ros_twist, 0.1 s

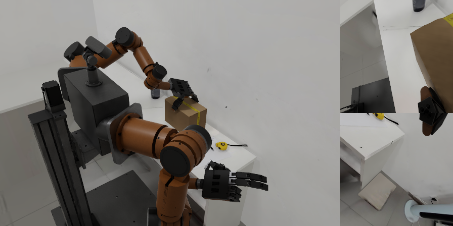R 336 -542 194, 78 2 -63, -2 100 1, 150, tips -94 -46 167, -184 -207 115, -161 -231 111, -37 -90 43, -19 -109 35. L 526 156 184, -24 23 -94, 88 45 -12, 120, tips -84 46 166, -165 189 123, -133 206 133, -37 90 42, -18 109 35. Camera -448 -1066 1190, 49 67 -56, 81 -59 0

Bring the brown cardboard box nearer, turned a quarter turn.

right_twist: {linear: {x: 0.000, y: 0.000, z: 0.000}, angular: {x: 0.00, y: 0.00, z: 0.00}}
right_gripper: {position: 0.150}
right_thumb: {thumb_x: 0.000, thumb_y: 0.000, thumb_z: 0.000}
right_index: {index_x: 0.000, index_y: 0.000, index_z: 0.000}
right_middle: {middle_x: 0.000, middle_y: 0.000, middle_z: 0.000}
right_ring: {ring_x: 0.000, ring_y: 0.000, ring_z: 0.000}
right_little: {little_x: 0.000, little_y: 0.000, little_z: 0.000}
left_twist: {linear: {x: 0.009, y: 0.018, z: 0.002}, angular: {x: 0.02, y: 0.03, z: -0.73}}
left_gripper: {position: 0.117}
left_thumb: {thumb_x: 0.000, thumb_y: 0.000, thumb_z: 0.000}
left_index: {index_x: 0.000, index_y: 0.000, index_z: 0.000}
left_middle: {middle_x: 0.000, middle_y: 0.000, middle_z: 0.000}
left_ring: {ring_x: 0.000, ring_y: 0.000, ring_z: 0.000}
left_little: {little_x: 0.000, little_y: 0.000, little_z: 0.000}
